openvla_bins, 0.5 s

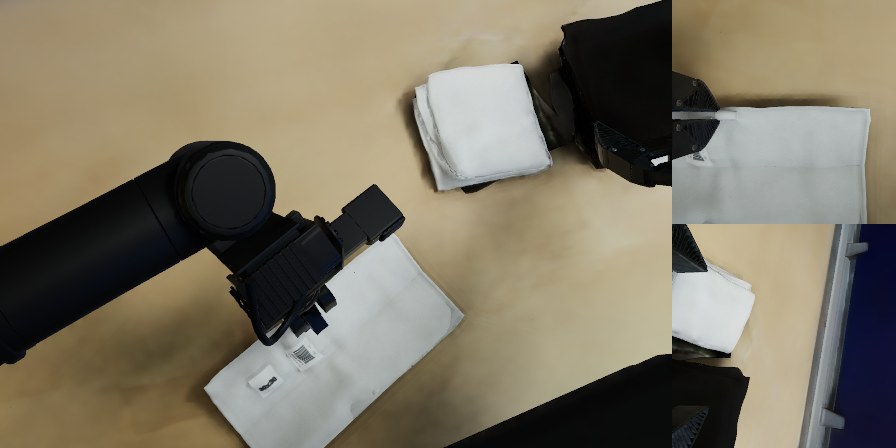R 310 -135 696, -42 -51 76, 85 -52 12, 108. L -43 103 792, 0 27 96, 65 73 -21, 9. Camera 856, 0 -28 -96

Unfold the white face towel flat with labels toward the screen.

128 128 128 128 128 128 255 131 135 113 127 148 201 0
